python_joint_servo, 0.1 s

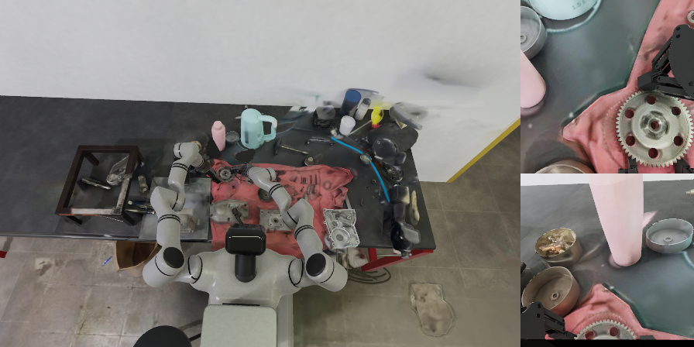R joints 76 123 -89 -28 -137 -40 181, 547 100 16, 50 48 -72, 49 -84 -23, 0. L joints -67 -96 83 27 130 82 -124, 492 183 18, 15 -25 -96, -86 -51 0, 46. Camera -149 -36 1264, 47 0 -88, 3 -100 2
right.servo_j([1.332, 2.149, -1.548, -0.496, -2.399, -0.695, 3.152])
right.gripper.move(0.000)
left.servo_j([-1.170, -1.679, 1.453, 0.472, 2.271, 1.423, -2.158])
left.gripper.move(0.046)

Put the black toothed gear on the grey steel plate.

right.servo_j([1.339, 2.158, -1.545, -0.499, -2.392, -0.700, 3.154])
left.servo_j([-1.183, -1.682, 1.445, 0.463, 2.266, 1.409, -2.154])
